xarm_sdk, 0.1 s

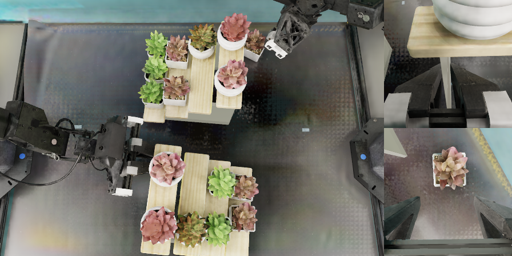R 278 -183 114, 18 30 -94, 87 -50 1, 60. L -30 64 122, -8 -92 -39, -100 9 0, 7. Camera -166 21 811, 29 -2 -96, 1 -100 2
right.set_servo_cartesian([278.2, -182.5, 113.6, 179.6, -20.5, 60.1])
right.set_gripper_position(835)
left.set_servo_cartesian([-29.6, 63.8, 121.5, -179.3, -67.3, -96.0])
left.set_gripper_position(98)

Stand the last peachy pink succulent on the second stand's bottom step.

right.set_servo_cartesian([279.5, -178.2, 116.1, 179.6, -21.1, 60.2])
right.set_gripper_position(843)
left.set_servo_cartesian([-29.5, 63.7, 121.5, -179.4, -67.2, -95.9])
left.set_gripper_position(0)
